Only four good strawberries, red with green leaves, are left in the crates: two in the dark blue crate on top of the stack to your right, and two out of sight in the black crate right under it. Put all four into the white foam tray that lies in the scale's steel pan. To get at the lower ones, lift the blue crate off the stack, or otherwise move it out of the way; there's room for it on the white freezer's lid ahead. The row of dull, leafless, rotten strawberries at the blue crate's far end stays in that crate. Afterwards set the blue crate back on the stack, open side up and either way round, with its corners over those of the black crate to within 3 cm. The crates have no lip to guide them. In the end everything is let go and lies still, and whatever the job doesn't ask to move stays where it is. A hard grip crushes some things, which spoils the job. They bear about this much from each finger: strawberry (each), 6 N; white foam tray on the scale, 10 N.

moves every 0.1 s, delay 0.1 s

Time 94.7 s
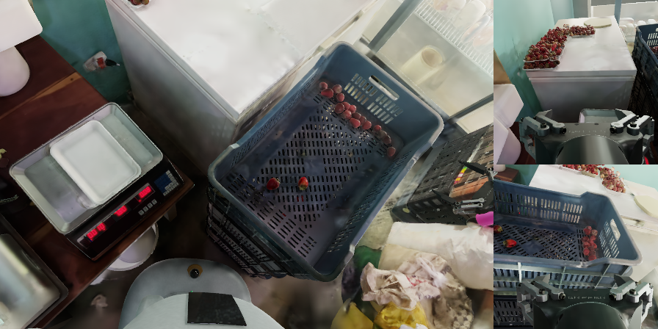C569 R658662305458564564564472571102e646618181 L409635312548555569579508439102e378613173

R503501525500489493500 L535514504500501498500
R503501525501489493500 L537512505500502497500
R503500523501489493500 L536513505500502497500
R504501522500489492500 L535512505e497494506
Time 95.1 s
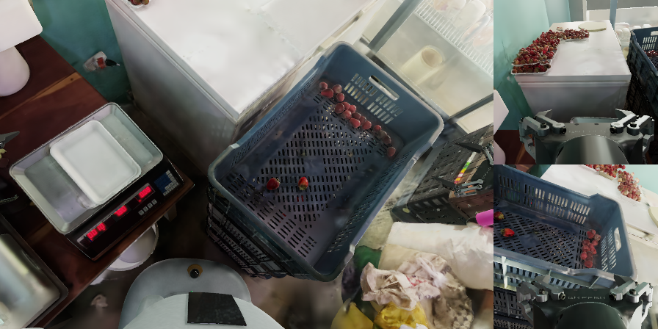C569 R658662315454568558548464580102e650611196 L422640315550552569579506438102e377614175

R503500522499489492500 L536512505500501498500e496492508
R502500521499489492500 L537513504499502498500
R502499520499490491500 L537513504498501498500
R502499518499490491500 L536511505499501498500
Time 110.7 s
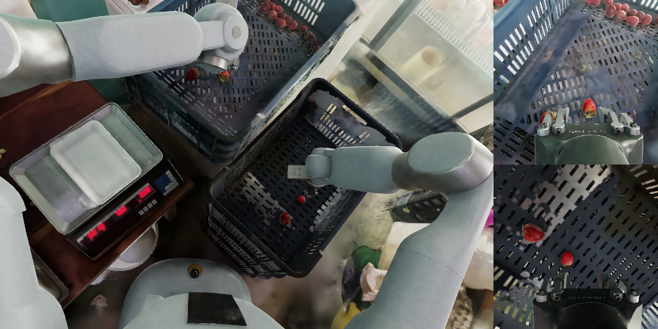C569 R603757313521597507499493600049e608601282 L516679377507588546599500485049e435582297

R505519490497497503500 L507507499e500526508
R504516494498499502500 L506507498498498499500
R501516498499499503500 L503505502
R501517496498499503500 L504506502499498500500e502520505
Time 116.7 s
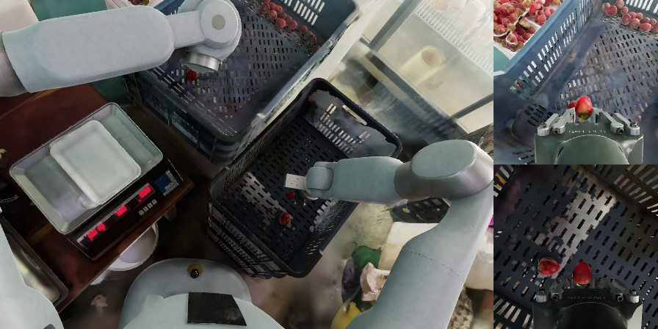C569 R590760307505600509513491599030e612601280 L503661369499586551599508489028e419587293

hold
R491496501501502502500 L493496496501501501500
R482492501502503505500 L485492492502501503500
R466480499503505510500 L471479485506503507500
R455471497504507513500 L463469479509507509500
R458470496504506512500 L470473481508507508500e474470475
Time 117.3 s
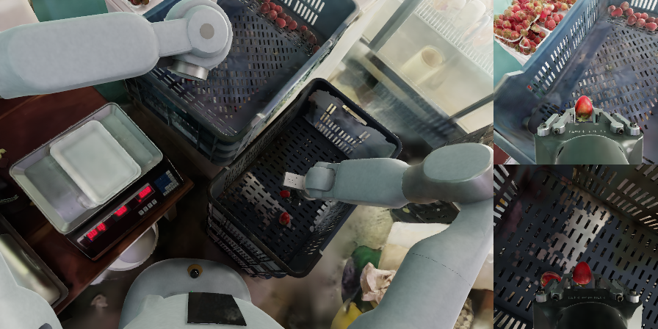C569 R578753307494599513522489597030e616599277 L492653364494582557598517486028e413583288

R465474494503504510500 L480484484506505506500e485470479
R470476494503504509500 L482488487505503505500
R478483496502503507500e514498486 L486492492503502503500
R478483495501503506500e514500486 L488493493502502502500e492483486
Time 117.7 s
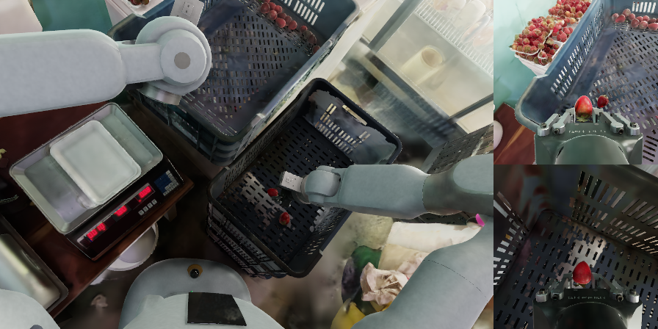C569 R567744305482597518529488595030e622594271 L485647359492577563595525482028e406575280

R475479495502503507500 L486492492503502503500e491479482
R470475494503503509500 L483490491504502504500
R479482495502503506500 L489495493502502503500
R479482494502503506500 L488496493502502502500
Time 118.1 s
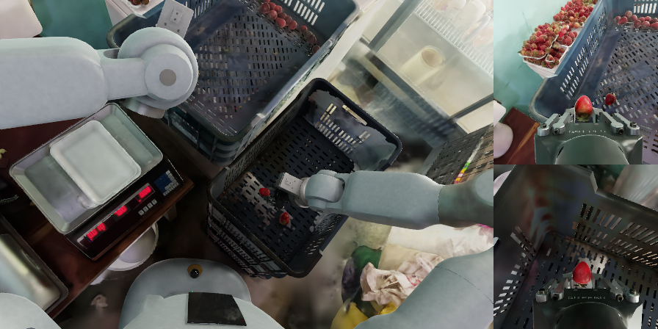C569 R557736303474594521535488593030e627593265 L480644356491574566594529481028e402570274

R475478493502503507500 L485495492503502502500e490485482
R471475492502503508500 L483495490502502503500e490482478
R479482495502502506500 L488495493502502503500
R479482493501502505500 L487499493
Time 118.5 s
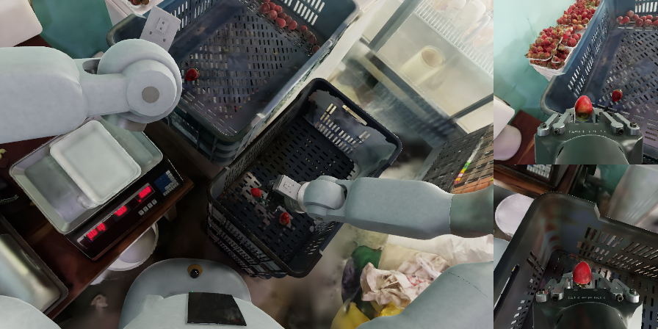C569 R549727300467591525540489591030e630592261 L475642353490571569592533479028e398567268

R476478492501502505500 L485501491501501501500
R472474491502502506500e509502488 L483500490502501502500e489492481
R480482493502502505500e508504490 L488501492e495487483
R479483491501501505500 L488503493
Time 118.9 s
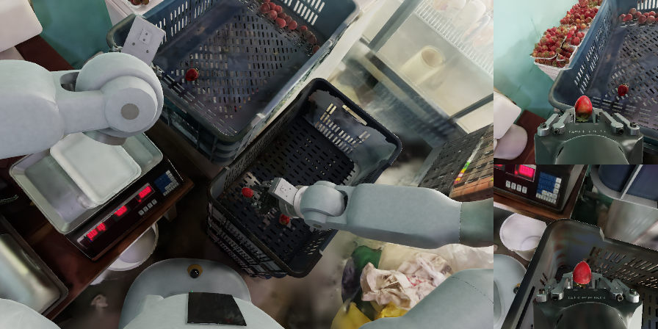C569 R540719298462588529544490589030e633592258 L469642349489570571591535479028e394567263

R476479489500502505500 L485506492
R472475489501502505500 L483508490
R480482491501500503500 L489505493e493496486
R479483490500500503500 L490507493e495494487
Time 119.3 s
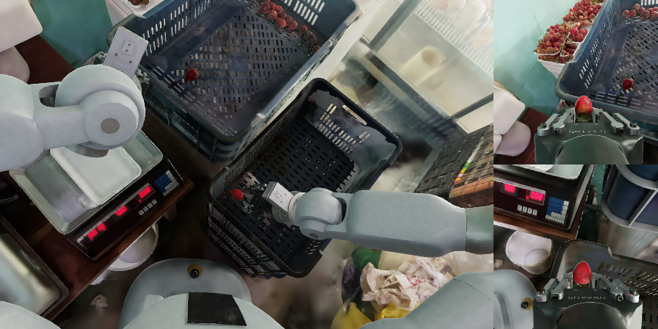C569 R531711293457585530547492588030e633592257 L464644346490570571591535479028e390568258

R476480491500501503500 L487509493
R470477489500500503500 L485513491499499499500
R478484492 L491509493
R477485493500499502500 L489512493498499498500e492503489
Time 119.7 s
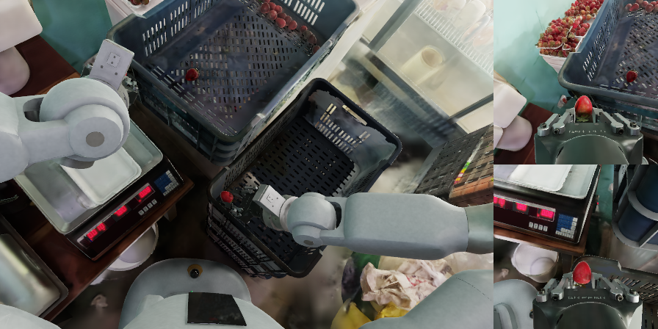C569 R522703290455584531549494587030e631591260 L459648343489570570591535479028e386569254

R473483493500500502500 L484518491498498498500e488507486
R466483492500500502500 L480523489497497498500
R464485493 L482525488496497497500
R463488497499499502500 L483526490495497496500
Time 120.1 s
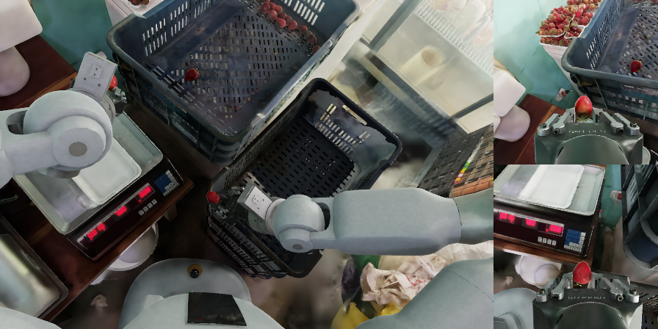C569 R511697288454583532551495586030e625590267 L453656339490573568594530482028e381574249

R462490501500500502500 L484527490495497496500
R463494506500501502500 L484527490495497496500e490511489
R462496507 L485528490494496496500e492509489
R464499511500501502500 L484526492495495496500
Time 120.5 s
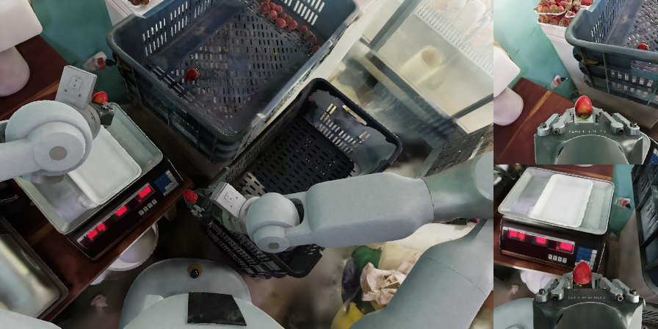C569 R497694289453582531551497586030e613591277 L447667335491578562596523484028e376581244

R464501513 L484527493494495496500
R466504514499502501500 L484528492493495496500
R466504516 L484527493494495496500
R466505517500502502500 L483528493493494496500
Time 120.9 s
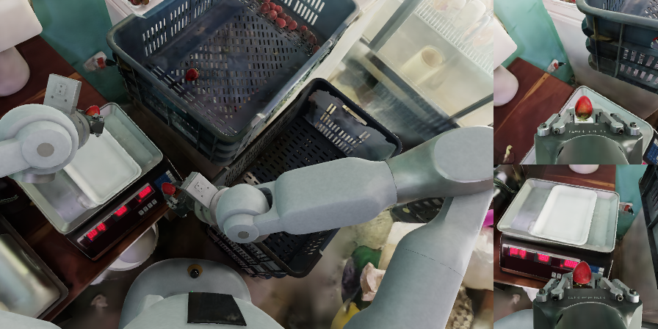C569 R483694293452582532553498585030e600595285 L441678331493583555598516489028e373587241

R466506518500502503500e476522515 L483528493493494495500e496506494
R467508517e477524513 L482527495492493495500e497503495
R468509518500502502500 L480525495492492496500
R468509518500503502500 L479525496491491496500
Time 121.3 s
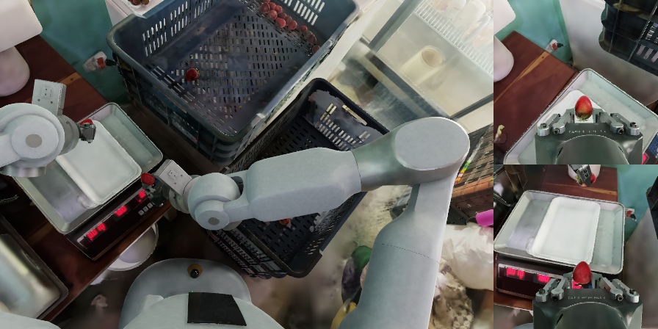C569 R469697300451580533555500583030e590602290 L434689328494589545600508497028e372591239

R469511518499503502500 L480526494490491496500
R469512519 L478525496490491496500
R470513519500502502500 L478526496489490496500
R471514519500502502500 L480527499490491497500e510484516
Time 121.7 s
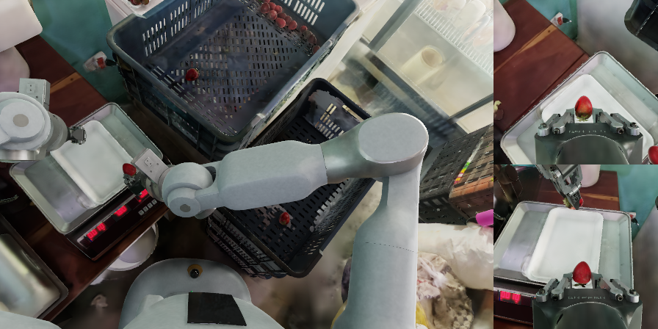C569 R457701307450579534558501581030e579607293 L427700324496595530600501509028e372591240

R473515516500502502500 L483525500493493499500e511482519
R482510512 L487517500496495500500
R487511508500502501500 L493515499497497500500
R488512508 L496515501497498500500
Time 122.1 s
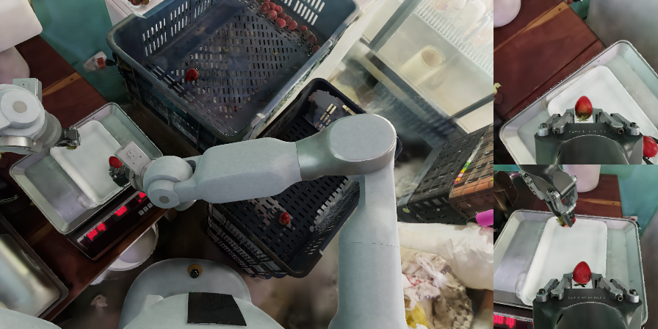C569 R449705312449578536560503580030e572614294 L423708324496597523599500516028e375587245

R489513506500501501500 L496513501498498500500
R490510505 L496510502
R492508504500501502500 L497509501499499500500
R494505502 L498506501e505495507
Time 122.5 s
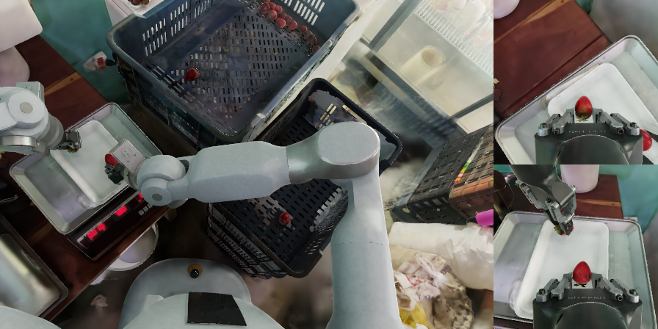C569 R446709314448577537561503579030e570621294 L422713324496598520598501518028e376586249

R496505500 L498504501
R496505500 L498504500
R497506500 L498505501500499500500
R497506500 L499506501
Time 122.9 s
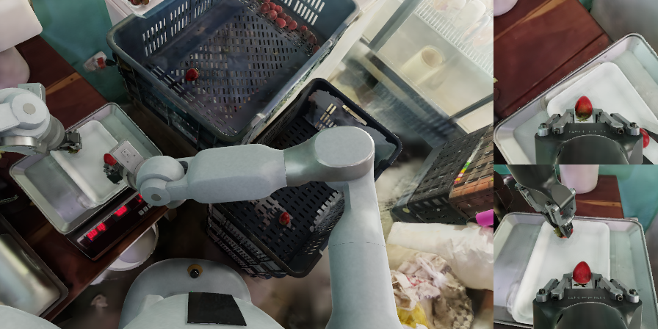C569 R445711315448577537561503579030e570625293 L422714324496598520598500518028e377586250

R496506500500501501500 L499505501
R496505500 L499503501
R497503499 L499501501
R498501500 Le503496503
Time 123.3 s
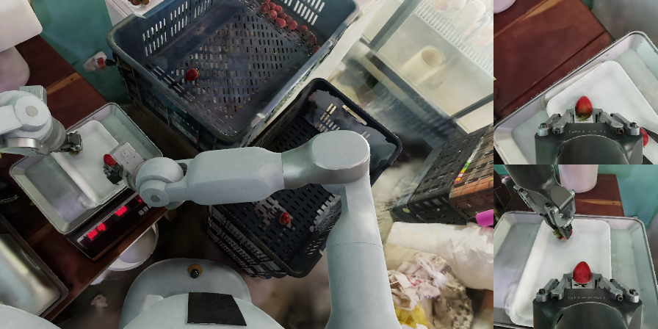C569 R444713315448577537562504579030e570627293 L422716323496598520598500519028e378586251

Le503496503
hold
hold
hold
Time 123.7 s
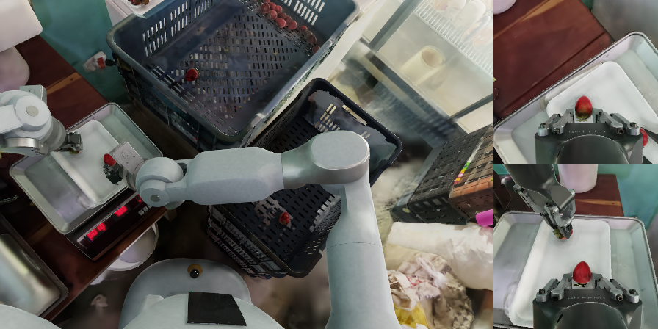C569 R444713315448577537562504579030e570628293 L422716324496598520598500519028e378585252

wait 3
R500499500500500500527 L500499501499500500519
R500499500500500500527 L500499500499500500519
R508486495498502500520 L500489499500500500513
R515474491497504500506 L500478497
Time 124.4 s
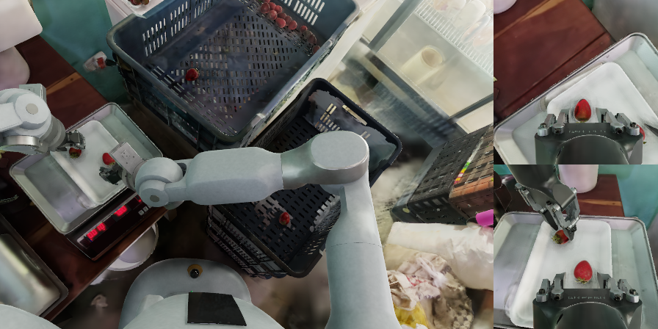C569 R445712314448577537563505578056e571626293 L421714324495598520598501519045e378584250

R522474490497506500500e515469503 L505469499502503499500
R527483487496508500500e515469502 L509467501503505499500
R531488488497508499500 L510466501503505499500e496492483
R523493490497505500500 L507476500502503499500
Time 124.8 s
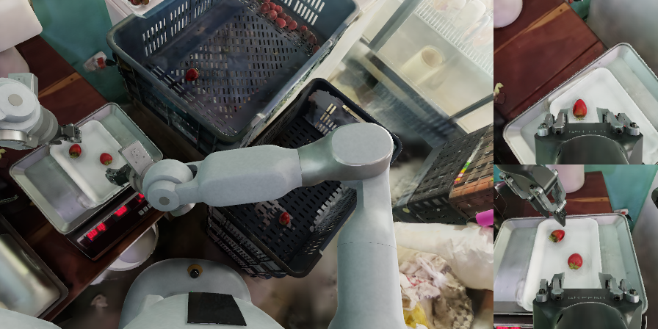C569 R455704310453579538571509569056e577618293 L424701325497597524599499514045e375583244

R522494490496506501500e514485498 L509477502503504500500
R528494489496509501500e516481497 L513472504505505500500
R533494488496509499500 L517467507506506499500
R524497489496506499500 L512478504504505499500e505482494
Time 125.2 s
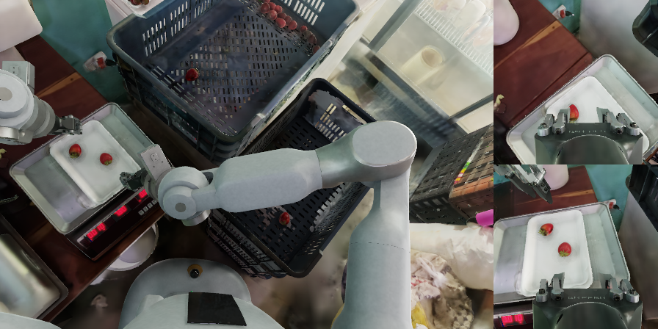C569 R465701306457582539579513560056e584613292 L428689327499595530600498508045e375580239

R522496491497506501500 L513479506505505499500e508477497
R528497490496508501500e519487494 L514474508506506500500
R533498487495509501500e520483493 L518470510507507500500
R524498492497506500500 L514479507505505500500
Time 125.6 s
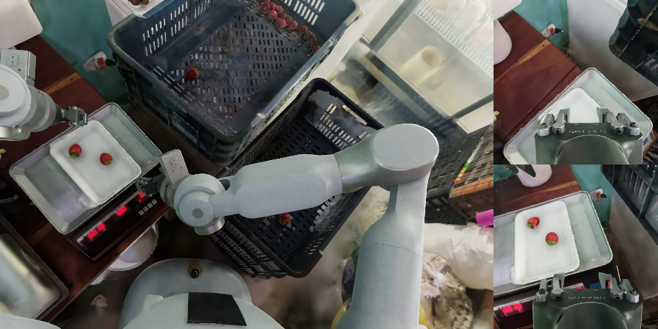C569 R475700303460583539585518550056e591611290 L433679332502592539600497500045e377574237

R525500491497506500500 L515480507504505500500e511478499
R530500490496508501500 L518476509506506500500e514472500
R534501488495510501500e522489490 L518471512507507501500
R524501491497507500500e512485494 L513482506504505501500
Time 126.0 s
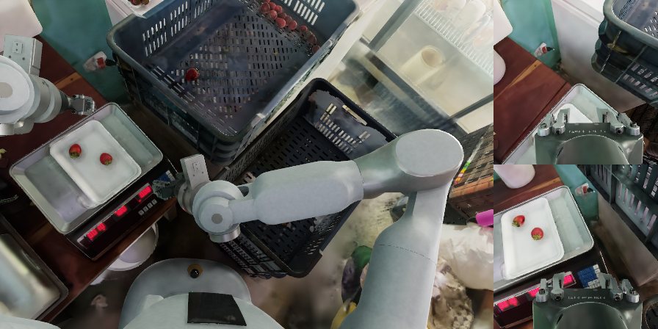C569 R486700300463585538590522538056e599608287 L440669336506589546600498492045e380567237

R524501492498506500500 L514480509504506501500
R530503490496508501500 L518476511505507501500e516476501
R535504488495509501500 L520472513506507501500e520471501
R525503491496507500500e515490490 L512480510504505502500
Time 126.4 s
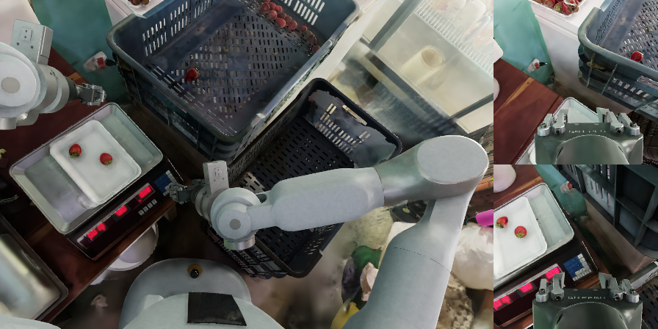C569 R497700298466586539593524528056e607605283 L447660341509585552598500482045e384561237

R525505492497507500500e514489490 L514481510503506502500
R529505494498508501500 L518477513503508502500
R534508491496509502500 L521474515504509502500e524473504
R524506492497506501500 L514482511503506502500e526472501
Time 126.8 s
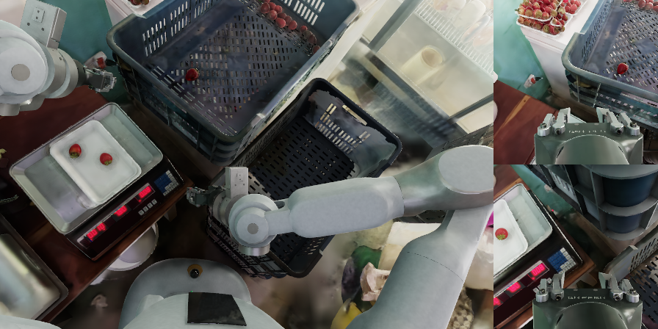C569 R508702296469587538595527516056e615604278 L455651346513583554596504471045e390554239

R526509493497506501500e517496485 L511485512502505503500
R531512494497508502500e521497481 L516485514501508503500
R538514495497510501500 L520482516501509503500e527480509
R535516495497509501500 L519487515500509502500e533477510
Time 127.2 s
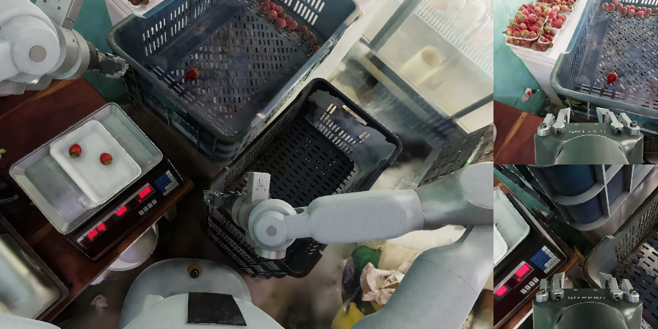C569 R519706295471588539595529504056e624604270 L462645351516582555592508461045e399547242

R533518495497508501500 L516492516499509503500
R533520495497508501500 L515495516498509503500
R533522496497507501500 L518498516498510503500e529490518
R533524498497506500500e512499483 L518503515497510502500e535488519
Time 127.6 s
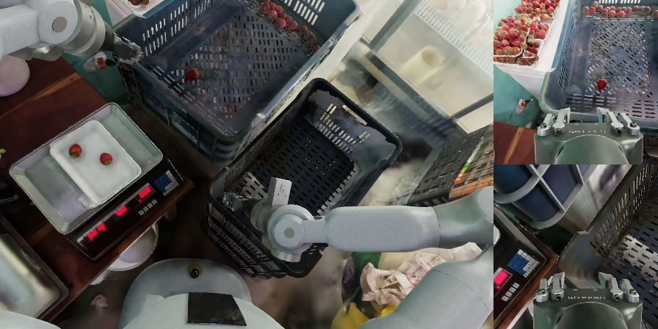C569 R531713295473588539595532494056e632606262 L470643357521584550584510447045e409542249

R532524498497505499500e509497486 L515506515496509503500
R532524500497505499500 L513510516496508503500
R532525499497504499500 L515512514496508502500
R531526498497504498500 L515514513496508501500e535498521
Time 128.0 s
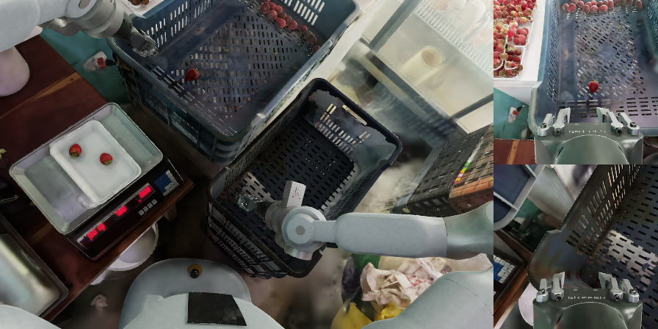C569 R543723295476590537594531487056e636606256 L476647362525588541575509435045e420541258

R530527496496503497500e503499496 L514515512496508501500e540496519
R530527496495502497500e501497498 L510517512497507502500
R531526497495502497500 L509518512497506502500
R530526498495501497500 L511518510497505501500e525508519
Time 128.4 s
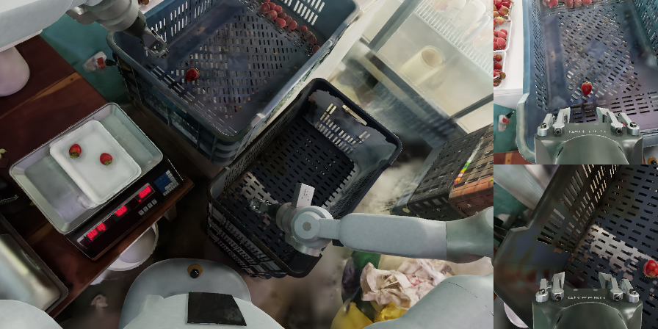C569 R554733295480592532595527483056e637607254 L481655366527590533567506426045e431542267

R530527495495501497500 L513518510498505500500e526507518
R530527495495502496500 L509520510498505501500
R530527494494501496500e495499508 L509521509498504501500
R528527494494500496500e493498512 L510520509498504501500
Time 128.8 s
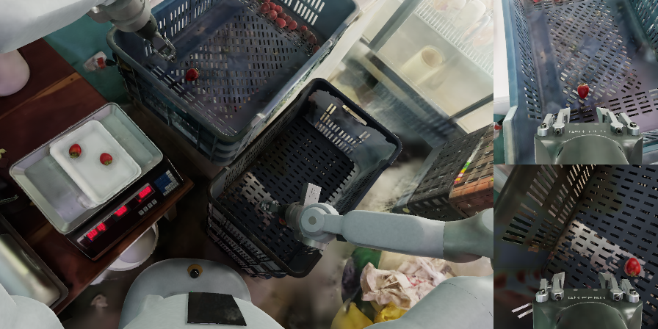C569 R564744293484595525596521480056e637608254 L485663369529592528562504421045e438547275

R529526496494500496500 L511520507498504501500
R528527495494500496500 L511520508499503500500
R529528494494500495500 L511520507499503500500
R527528493493500496500 L510521506499503500500
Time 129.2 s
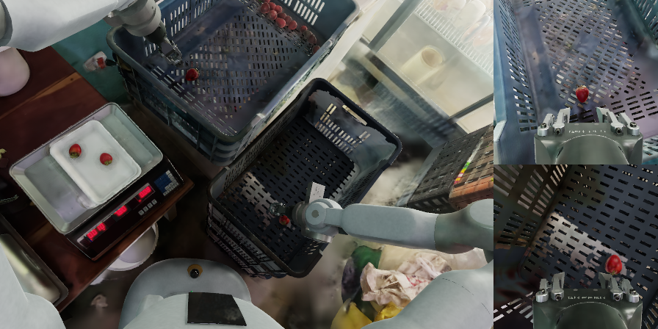C569 R575754292490598518597514479056e634609259 L489672372530592524557503418045e441553282

R526528494493501496500e487505518 L511521506
R524526495494501496500e485504520 L509519505499502500500
R520521496495499496500 L508515504
R517517495496500497500 L507512505
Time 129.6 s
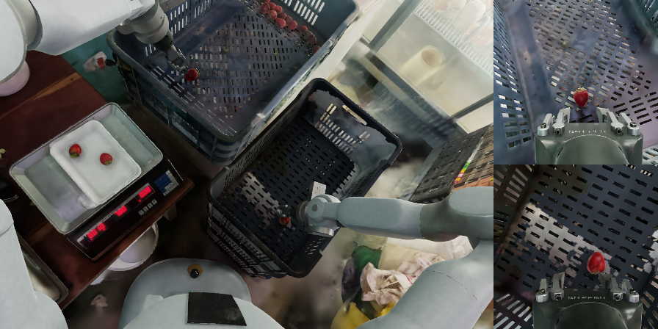C569 R584764291495599510597507478056e630612264 L492680374530593522555502416045e443558286

R511512496497501498500 L506508503e497509506
R508511496e491502510 L505506502e495508505
R506510498498500499500e490502512 L503506502500501500500
R507509498498500498500 L503506501
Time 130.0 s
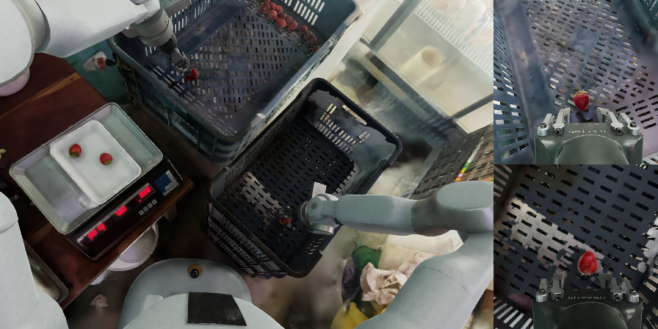C569 R587769290497600507597505477056e628614267 L493683375530593522554502416045e443561288

R505508499 L504505501
R504507497498501499500 L504504501
R504506498 L503504501
R503505499 L503503501
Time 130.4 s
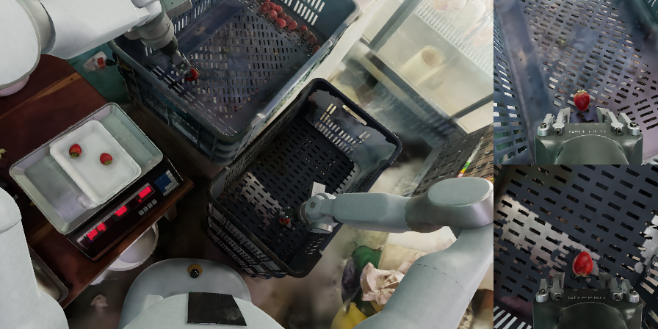C569 R589772290498600505597503476056e625615269 L494685375530593522554502416045e444563289

R502506498498501500500e494502506 L504503501
R502505499e493501507 L504503501
R503503500 L503502501e497504502
R503501498 L502501501e496503502
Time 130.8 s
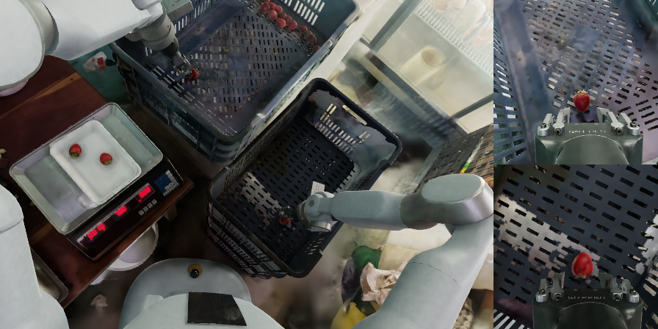C569 R589773290498600504597503476056e624616270 L495686375530593522553503415045e444563290

R501500497
R501500497
R501500498
hold
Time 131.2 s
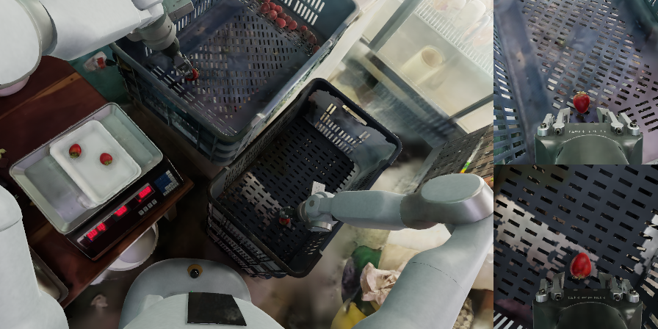C569 R589773290498600504597502476056e624616270 L495686375530593522553502415045e443564290

hold
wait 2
R500509500500502499495 L505507503500500500495
R499518501500505499495 L509514506500500500495
R499523502500506500495 L511519505500500500495
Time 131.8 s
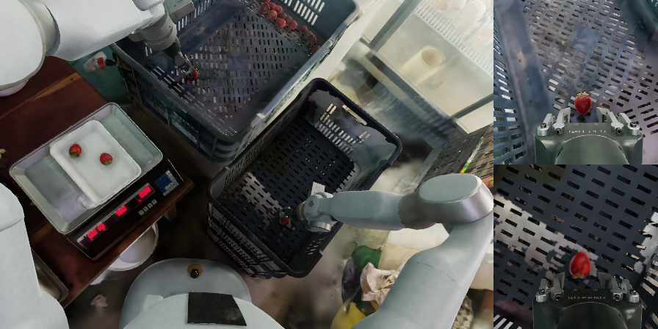C569 R589777289499600503596502472053e623619271 L496689377530593522554502416042e444566292

R500523503501506500495 L510519506500500500495
R501518504501506500495 L507515504500501500495
R499514502500506500495 L505511503500501500495e498512505
R500507504500503500495 L503504502500500500495e496507503
